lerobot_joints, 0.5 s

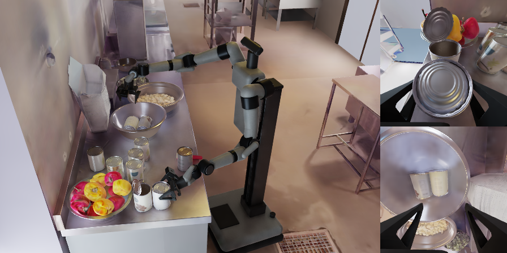R joints -58 28 -29 -57 -32 32 -84, 615 -334 236, 14 0 -99, 88 -46 12, 89. L joints 0 16 14 -93 8 22 -24, 613 321 87, 92 -15 -36, -16 -99 1, 86. Camera 895 1488 1280, -29 -77 -56, -94 35 0
{"right_j1.pos": -57.7, "right_j2.pos": 28.3, "right_j3.pos": -29.0, "right_j4.pos": -57.2, "right_j5.pos": -32.2, "right_j6.pos": 32.3, "right_j7.pos": -84.2, "right_grip.pos": 99, "left_j1.pos": 0.5, "left_j2.pos": 16.3, "left_j3.pos": 13.8, "left_j4.pos": -93.5, "left_j5.pos": 8.2, "left_j6.pos": 21.8, "left_j7.pos": -23.6, "left_grip.pos": 95}

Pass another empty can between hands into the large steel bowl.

{"right_j1.pos": -49.3, "right_j2.pos": 42.2, "right_j3.pos": -28.2, "right_j4.pos": -85.4, "right_j5.pos": -10.6, "right_j6.pos": 45.5, "right_j7.pos": -78.1, "right_grip.pos": 100, "left_j1.pos": 4.8, "left_j2.pos": 20.3, "left_j3.pos": 15.5, "left_j4.pos": -112.6, "left_j5.pos": 12.2, "left_j6.pos": 36.7, "left_j7.pos": -24.8, "left_grip.pos": 89}
